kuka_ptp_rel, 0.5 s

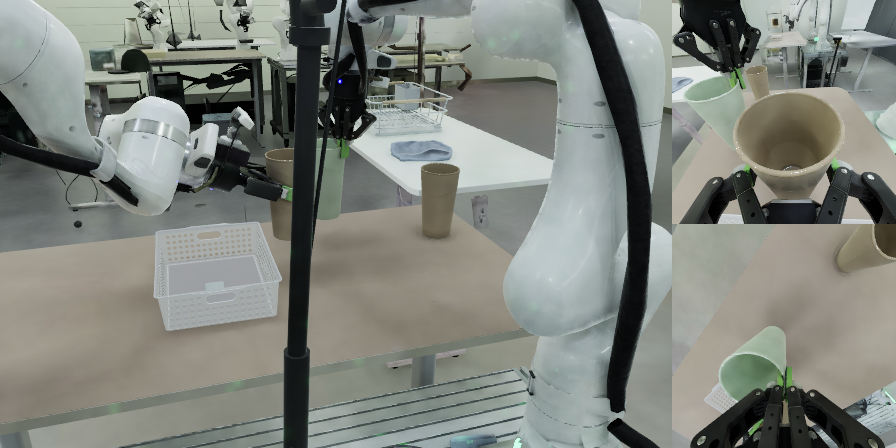R joints 14 6 -2 -100 3 108 57, 588 -266 227, 5 6 -100, -70 -71 -8, 5. L joints -11 17 -29 -112 -88 139 121, 490 -137 189, 1 -93 -36, -100 -1 0, 80. Camera -533 90 549, 88 -27 -38, -29 -96 0

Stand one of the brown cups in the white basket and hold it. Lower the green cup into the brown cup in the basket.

R: PTP_REL {A1 5.12, A2 -2.42, A3 4.29, A4 4.66, A5 -0.80, A6 -6.66, A7 9.86}
R: GRIP(0.1)
L: PTP_REL {A1 8.68, A2 -8.45, A3 5.53, A4 -12.79, A5 0.86, A6 -13.20, A7 6.27}
L: GRIP(40.3)
